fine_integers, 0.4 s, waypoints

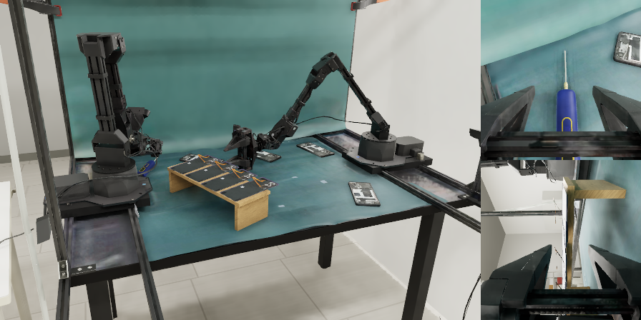R 61 104 86, -28 96 -4, 2 -4 -100, 39. L 232 345 75, 79 -39 -47, -44 -90 -1, 61. Camera -1128 477 553, 88 -31 -36, -33 -94 1
6138,10366,8649,-16031,-2296,2110,3931,23156,34472,7504,24503,-5780,14695,6059

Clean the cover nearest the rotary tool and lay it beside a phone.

7011,10889,9744,-15788,-2156,2074,3892,23157,34471,7505,24488,-5793,14700,6059
